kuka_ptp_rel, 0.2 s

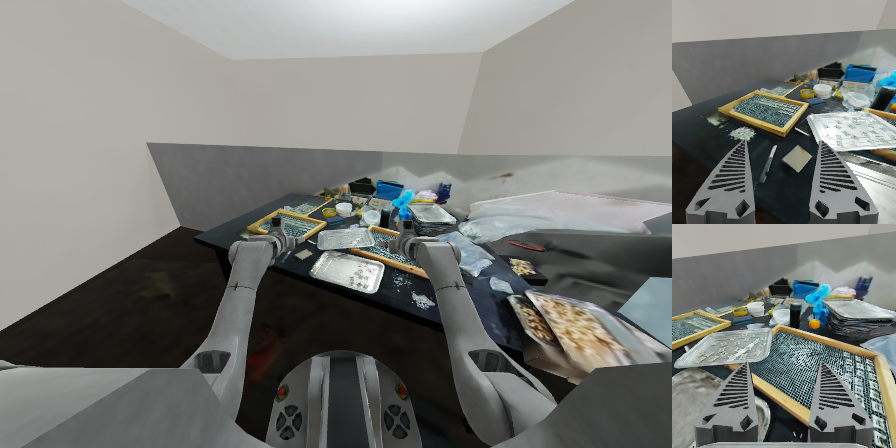R joints -68 0 1 -101 1 -55 0, 507 -232 119, 88 0 -47, -1 -100 -1, 119. L joints 68 0 0 -102 0 54 0, 511 231 138, 90 0 -44, 0 -100 0, 119. Base. Camera -241 23 595, 89 0 -45, 0 -100 0

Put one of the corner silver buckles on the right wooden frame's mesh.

L: GRIP(118.5)
SET_base({forward 9.6, left 0.7, turn_left 0.74})
